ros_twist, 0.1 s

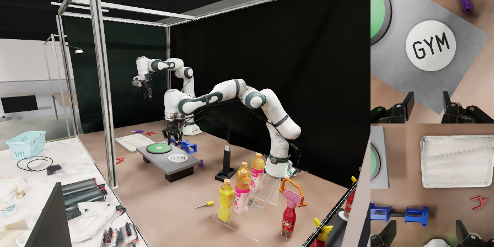R 502 -445 448, -15 -4 -99, 4 -100 3, 87. L 623 151 250, -4 -5 -100, -54 84 -2, 47. Camera 1284 1222 755, -56 -78 -28, -82 58 0

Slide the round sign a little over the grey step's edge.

right_twist: {linear: {x: 0.000, y: 0.000, z: 0.000}, angular: {x: 0.00, y: 0.00, z: 0.00}}
right_gripper: {position: 0.087}
left_twist: {linear: {x: 0.003, y: -0.013, z: -0.069}, angular: {x: 0.00, y: -0.01, z: -0.02}}
left_gripper: {position: 0.047}
